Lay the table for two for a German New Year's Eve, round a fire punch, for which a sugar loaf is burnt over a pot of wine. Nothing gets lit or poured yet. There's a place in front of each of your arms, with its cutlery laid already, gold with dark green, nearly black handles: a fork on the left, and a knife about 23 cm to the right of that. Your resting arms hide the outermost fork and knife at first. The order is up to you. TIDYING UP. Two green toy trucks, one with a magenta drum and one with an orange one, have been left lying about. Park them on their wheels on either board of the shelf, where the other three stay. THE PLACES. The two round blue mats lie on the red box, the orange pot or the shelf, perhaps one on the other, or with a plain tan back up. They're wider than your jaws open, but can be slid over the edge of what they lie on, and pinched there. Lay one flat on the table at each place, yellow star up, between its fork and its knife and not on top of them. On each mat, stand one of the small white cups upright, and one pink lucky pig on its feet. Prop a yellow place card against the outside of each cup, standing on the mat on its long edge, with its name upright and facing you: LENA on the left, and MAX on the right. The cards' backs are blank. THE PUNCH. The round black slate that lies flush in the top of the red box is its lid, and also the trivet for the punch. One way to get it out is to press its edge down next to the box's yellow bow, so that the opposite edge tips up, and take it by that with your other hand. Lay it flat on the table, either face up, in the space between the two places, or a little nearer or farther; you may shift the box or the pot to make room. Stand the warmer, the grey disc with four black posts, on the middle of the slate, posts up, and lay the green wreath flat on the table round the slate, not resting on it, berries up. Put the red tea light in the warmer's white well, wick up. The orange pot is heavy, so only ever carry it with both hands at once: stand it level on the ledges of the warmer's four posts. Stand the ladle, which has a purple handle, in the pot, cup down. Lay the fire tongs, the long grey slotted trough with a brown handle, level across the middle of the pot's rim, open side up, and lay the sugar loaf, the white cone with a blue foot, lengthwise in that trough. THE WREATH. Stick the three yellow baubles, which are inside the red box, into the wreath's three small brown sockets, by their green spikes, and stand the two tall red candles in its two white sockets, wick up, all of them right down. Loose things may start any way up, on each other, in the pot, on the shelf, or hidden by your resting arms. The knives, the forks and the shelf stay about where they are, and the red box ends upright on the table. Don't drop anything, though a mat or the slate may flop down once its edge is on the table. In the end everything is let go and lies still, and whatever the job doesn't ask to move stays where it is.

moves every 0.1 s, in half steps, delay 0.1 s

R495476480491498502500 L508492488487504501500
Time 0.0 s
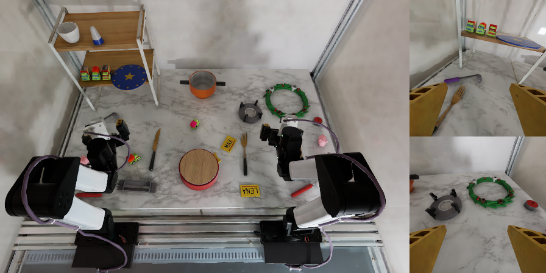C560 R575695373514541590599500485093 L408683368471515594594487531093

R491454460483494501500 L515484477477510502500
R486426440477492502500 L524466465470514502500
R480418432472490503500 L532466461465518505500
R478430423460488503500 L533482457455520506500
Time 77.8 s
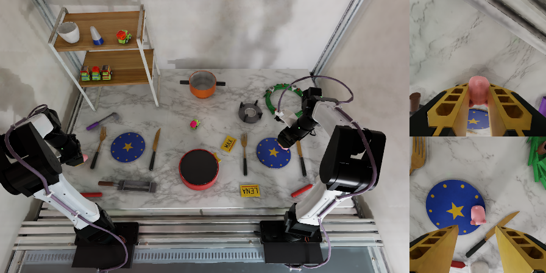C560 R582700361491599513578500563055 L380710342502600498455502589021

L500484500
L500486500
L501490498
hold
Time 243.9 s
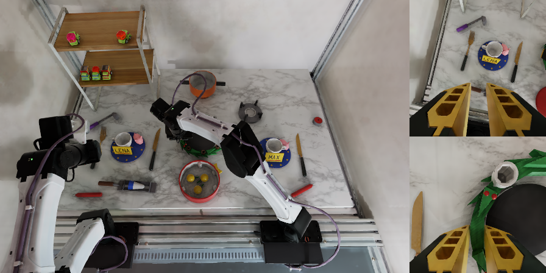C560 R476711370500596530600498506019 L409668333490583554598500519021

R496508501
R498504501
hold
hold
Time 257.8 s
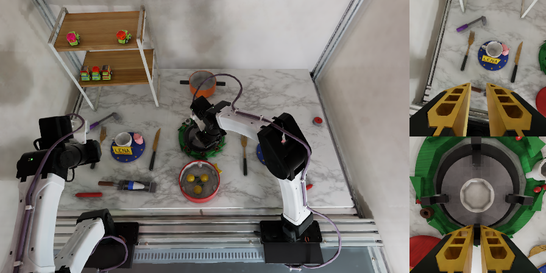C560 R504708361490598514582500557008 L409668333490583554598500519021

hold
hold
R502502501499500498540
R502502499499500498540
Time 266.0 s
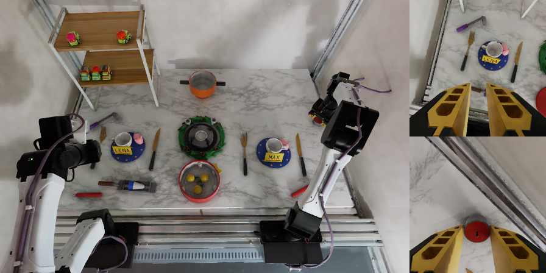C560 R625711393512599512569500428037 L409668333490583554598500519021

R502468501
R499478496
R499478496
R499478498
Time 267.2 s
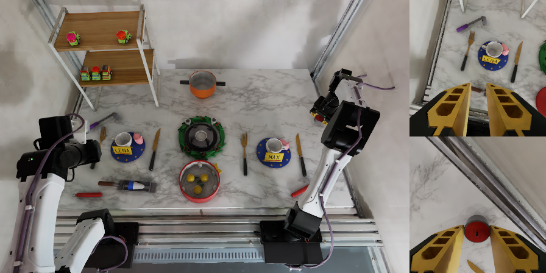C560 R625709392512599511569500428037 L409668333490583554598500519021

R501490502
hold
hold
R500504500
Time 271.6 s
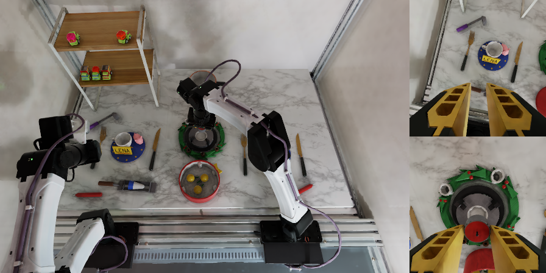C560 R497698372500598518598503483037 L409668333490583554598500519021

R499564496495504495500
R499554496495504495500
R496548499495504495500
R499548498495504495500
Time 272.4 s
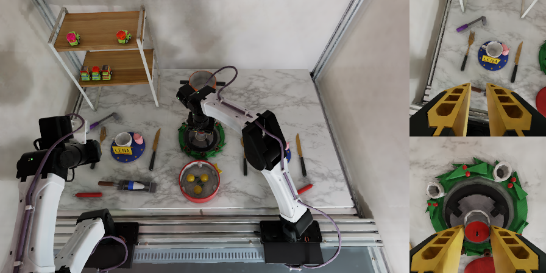C560 R497705372502599516598501481037 L409668333490583554598500519021

R501504498
hold
R504502499
R502502499
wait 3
R501506498
R500510500
R499512498
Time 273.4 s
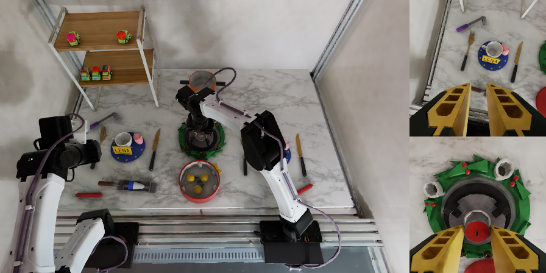C560 R497706371503599517598500481037 L409668333490583554598500519021

R497512497
R496508499
R496504501
R496500501
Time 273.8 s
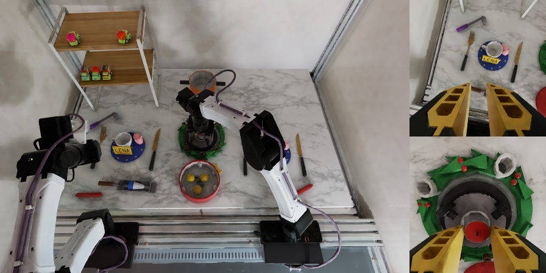C560 R497708371504599516598499481037 L409668333490583554598500519021

R496498501
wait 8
R498502501
R498504501499500502500
R498504501
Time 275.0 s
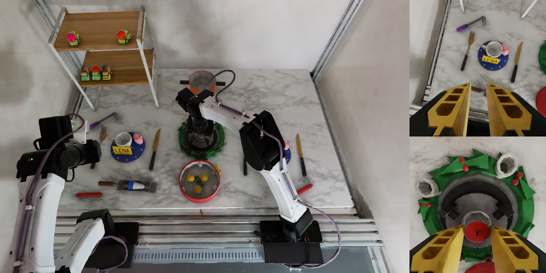C560 R497708371503599516598500481037 L409668333490583554598500519021

R498504499
R498504499
R498504499
R498504499
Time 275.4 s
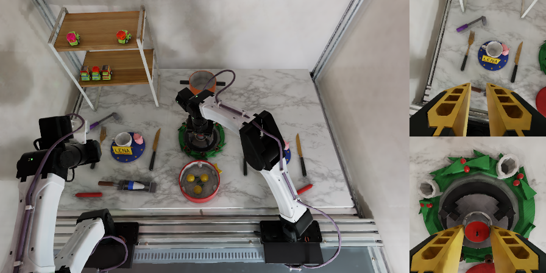C560 R497708371503599517598500481037 L409668333490583554598500519021

hold
hold
hold
hold
R498498499498500499529 L536510498504516501523
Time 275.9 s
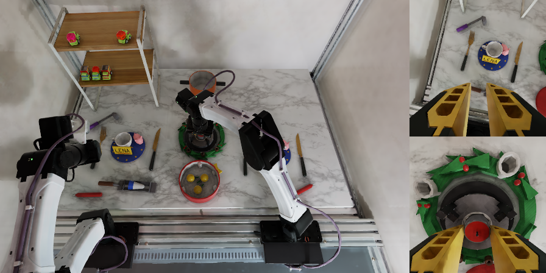C560 R497709371503599516598500481037 L409668333490583554598500519021

R501498498498500499529 L570518497508534500523
R499460498501500502518 L612538492506552500513
R498422493503500505500 L632538490509558498500
R499412489 L648536490509564496500
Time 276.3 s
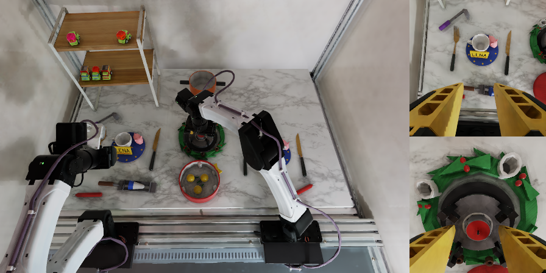C560 R496708371503599516598500481065 L422673331501584554600500498044

R503410482 L650538491511566497500
R513420475 L652536491512566495500
R521420471 L658536493514568494500
R527428472 L663534497514570494500
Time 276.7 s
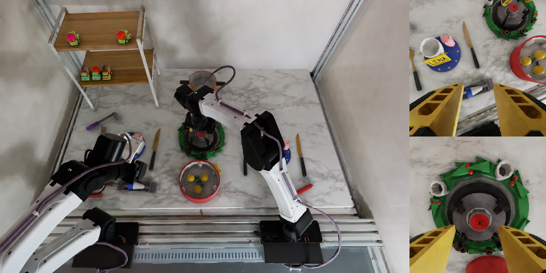C560 R496703371503599517598500481065 L448680326525583549590499456044

R535438471503500505500 L668540496512574493500
R554454470 L673538493513578491500
R564462479505500504500 L678534488514582487500
R566456481510500509500 L661532490512574487500
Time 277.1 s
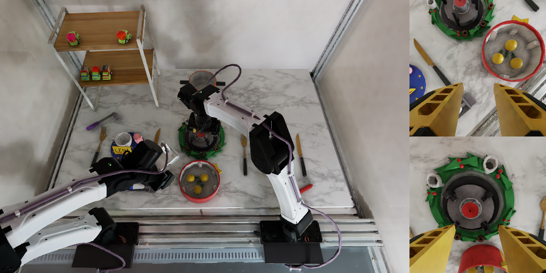C560 R501698366504599515598499481065 L472691323539585535567500426044

R571448483514500510500 L643524495513562485500
R585436472519498514500 L609510506513542483500
R596432463523496513500 L586498512511528482500
R620428451526496512500 L561484513511516482500
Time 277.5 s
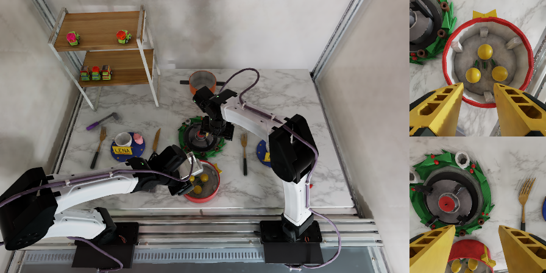C560 R514695360503598518598501479065 L487701321547585523546499411044

R636426447528496510500 L547478509508512486500
R646426446532496505500 L538476505508510488500
R651430443531496501500 L533478501505510489500
R652436441531494494500 L529480500505510491500
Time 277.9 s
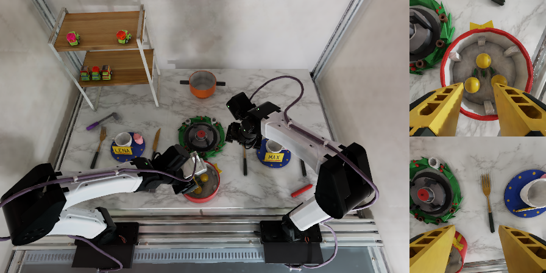C560 R537686350499596528597508478065 L490701323550583524544500410044

R655442438530492490500 L527482499504508493500
R657448432528490483500 L525484501504508493500
R656452426523490477500 L516490501502504494500
R642460426517490476500 L506496500
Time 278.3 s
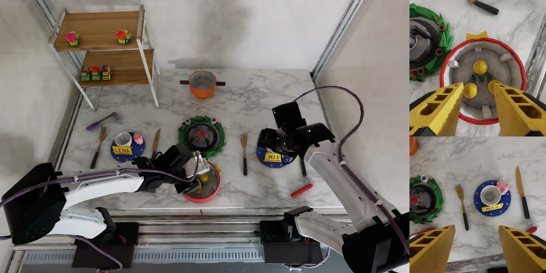C560 R566674340504588547596510475065 L494699323554581524540500408044

R624470429513488477500
R583484442505486483500
R550494456501484488500
R514502473500482494500
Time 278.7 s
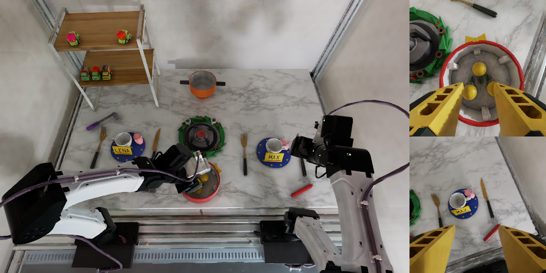C560 R585669333515584552595502469065 L494699323554581523540500408044

R497504482501484496500
R491502487502486499500
R491502489502490499500
R493502490502492501500
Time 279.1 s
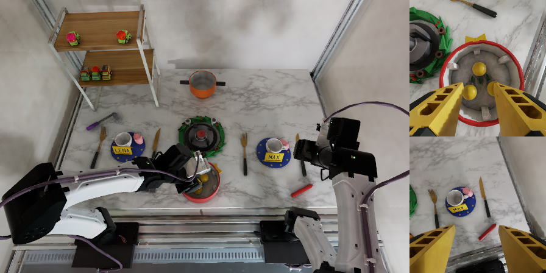C560 R586669332513585552597500475065 L494699323554581523540500408044

R494502490
R496502491
R497502495
hold
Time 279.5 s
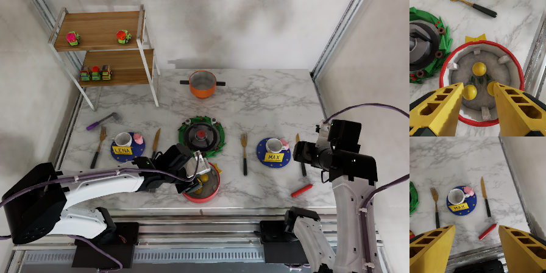C560 R585669330512584553597501477065 L494699323554581523540500408044

hold
hold
hold
L510512507
L521524512502500499500
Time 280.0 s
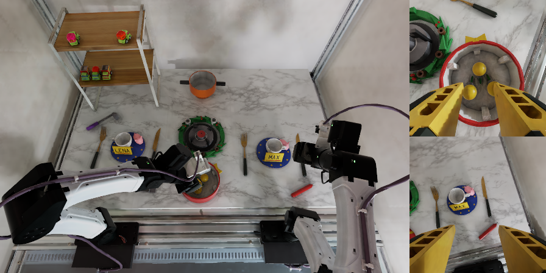C560 R585669330511584553598501478065 L494699323554581523540500408044

L527534514
L529534515
L529528516
L527526516502500499500
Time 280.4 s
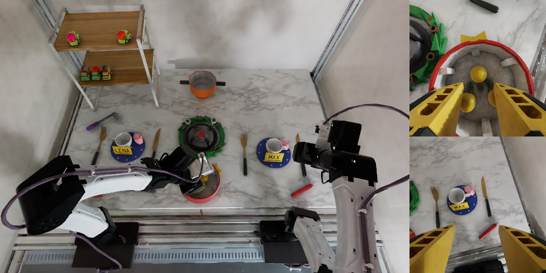C560 R585669330511584553598501478065 L498704324554581522539499408044

L521522514
L517518513
L510512509
L505510505
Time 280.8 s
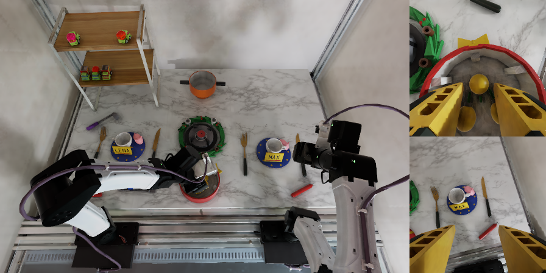C560 R585669330511584553598501478065 L501708325554581522539500408044

L501508502
L499506502
L499506502
L499506502
L499506502
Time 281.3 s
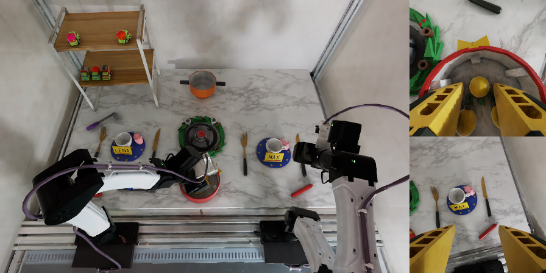C560 R585669330511584553598501478065 L501708326555581523539500408044

L498506501
L496504501
L496504501
L496504499
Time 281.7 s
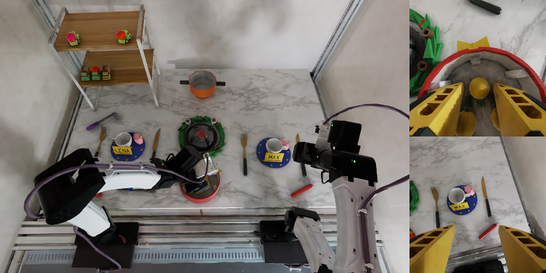C560 R585669330511584553598501478065 L502708326555580523538500408044

L496504499
L496504499
L496504499
L496504499
L496502499499498502494
L496502499499498502494
L496504499499498502488
L496502499499500502488
L496502499499500502488
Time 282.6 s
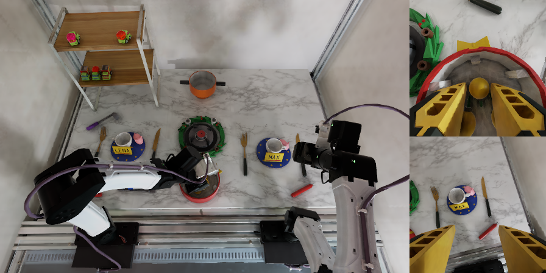C560 R585669330511584553598501478065 L502708326555580523539500408033

L496502499498500501488
L498502499498500501488
L496502499498500501494
L496502499499500502494
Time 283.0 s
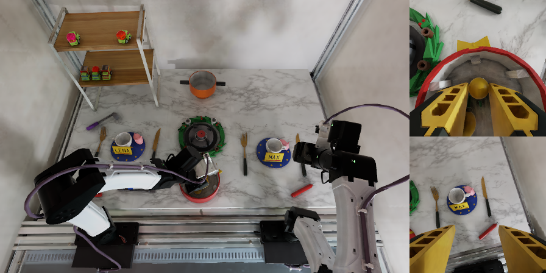C560 R585669330511584553598501478065 L502708326555581523539500408029

L497502497498500501494
L495504496498500501504
L493480496
L491458493
L495456496
